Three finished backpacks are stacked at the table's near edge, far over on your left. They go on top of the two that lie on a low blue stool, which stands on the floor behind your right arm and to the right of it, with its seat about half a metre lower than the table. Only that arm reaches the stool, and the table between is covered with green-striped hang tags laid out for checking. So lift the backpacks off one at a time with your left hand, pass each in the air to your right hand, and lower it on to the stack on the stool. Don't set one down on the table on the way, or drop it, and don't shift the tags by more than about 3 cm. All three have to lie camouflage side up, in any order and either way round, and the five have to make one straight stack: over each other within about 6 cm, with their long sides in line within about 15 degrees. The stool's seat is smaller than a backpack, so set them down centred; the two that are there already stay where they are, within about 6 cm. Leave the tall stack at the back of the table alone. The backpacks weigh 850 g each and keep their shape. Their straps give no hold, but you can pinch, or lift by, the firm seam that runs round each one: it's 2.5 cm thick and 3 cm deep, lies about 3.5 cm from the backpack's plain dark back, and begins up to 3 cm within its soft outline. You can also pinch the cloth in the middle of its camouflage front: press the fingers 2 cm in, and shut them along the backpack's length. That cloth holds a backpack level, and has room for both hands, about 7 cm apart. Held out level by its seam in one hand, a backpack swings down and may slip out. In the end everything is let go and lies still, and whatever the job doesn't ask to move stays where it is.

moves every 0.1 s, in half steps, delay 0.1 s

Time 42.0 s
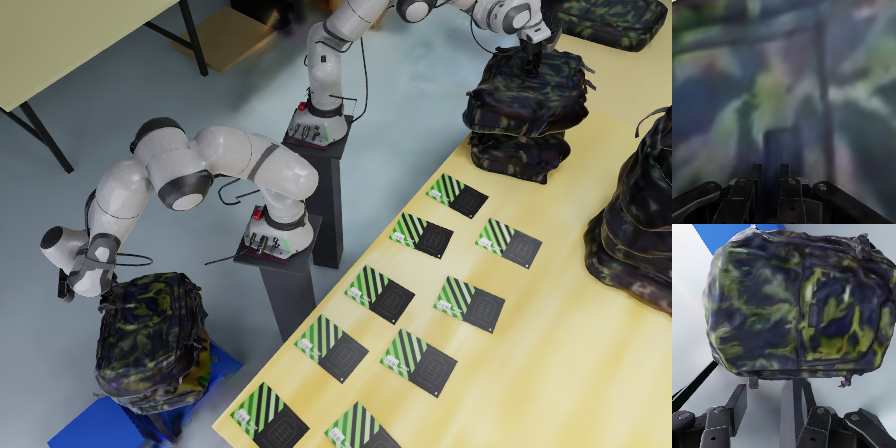C554 R314846431510599502475500597049e397703440 L668808632532593481450500414017e540704611

R497506499 L507510501
R498506501 L512504501
R498506501 L512502503
R498504501 L512502503
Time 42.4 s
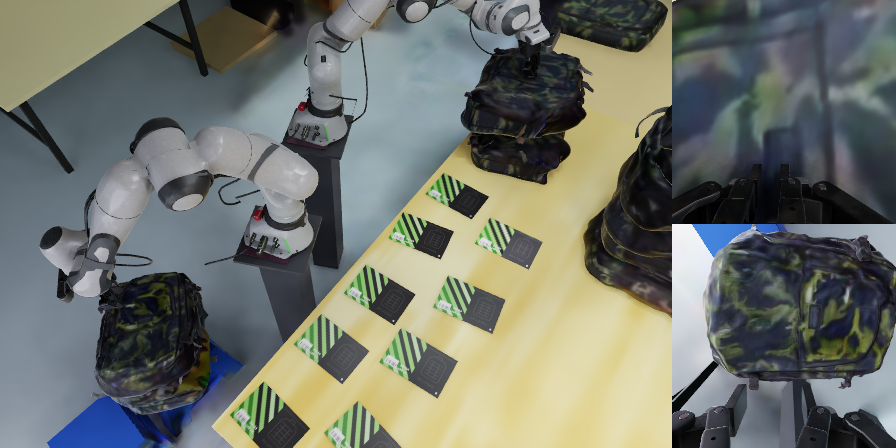C554 R314846431510599502474500597049e397703440 L667809631531593481450499414017e540704611

L512502503
L512502501
L510502502
L509502500
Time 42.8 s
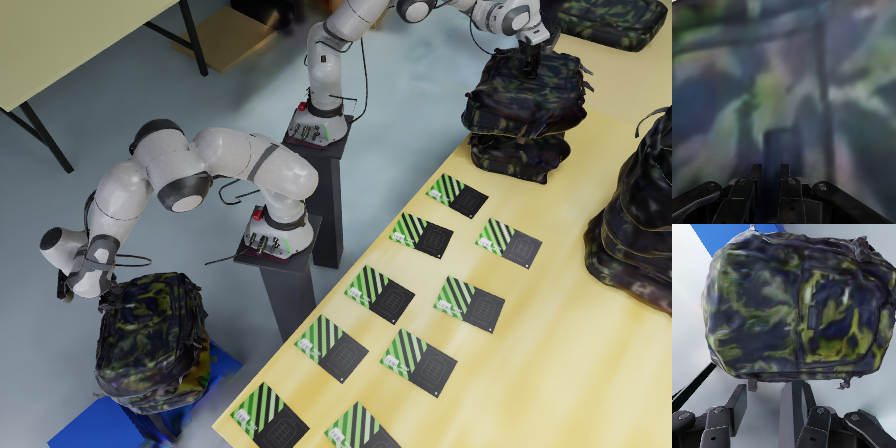C554 R313846431510599503474500597049e396703440 L668809632532593481450500414017e541704611

R504500498 L507500501
R504500498
R504500498
R504500498
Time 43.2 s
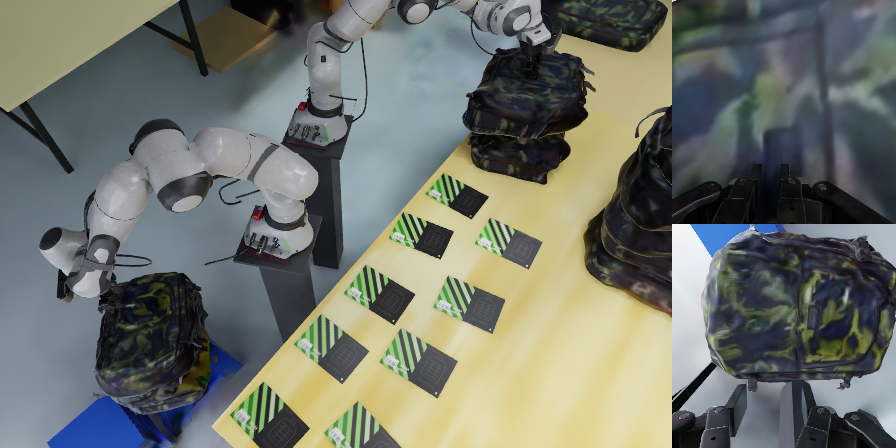C554 R313846431510599503474500597049e396703440 L669809632532593481449500414017e541705611

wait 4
R511492490500498500500 L491498491
R523486482 L488494484498502501490
R542474467501494497500 L476488465498504501490
R562462454503490496500 L465482446498508501490
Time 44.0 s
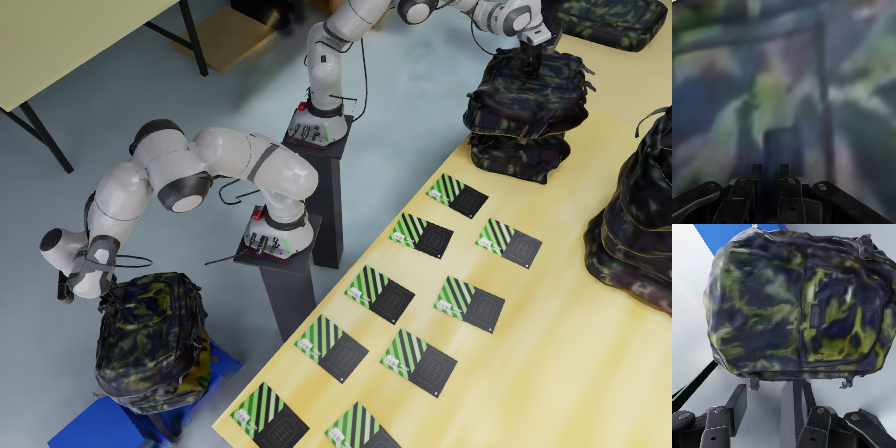C554 R314847430511599502474500596049e397703440 L669809631532593481449500414017e541705611

R590446439503486496500 L447474419498512501490
R612434433505484496500 L431464400500514500490
R637420425506480495500 L415456379500518500490
R656410422505478493500 L399450365502522499490
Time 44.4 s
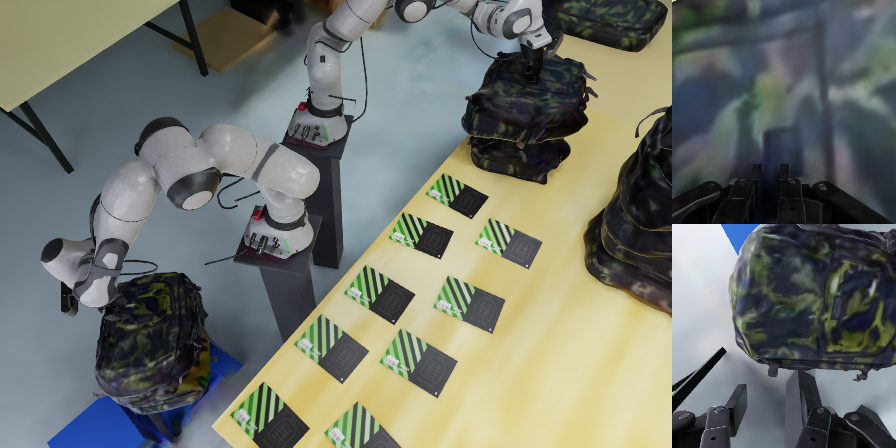C554 R324842419513599503467501594049e403699438 L667807622531593479446499416017e539702608

R668402421507476492500 L385444349500524500490
R675400422507476492500 L373442339502528499490
R678400427505476493500 L368442333502530499490
R675402431506474495500 L363444331502530499490
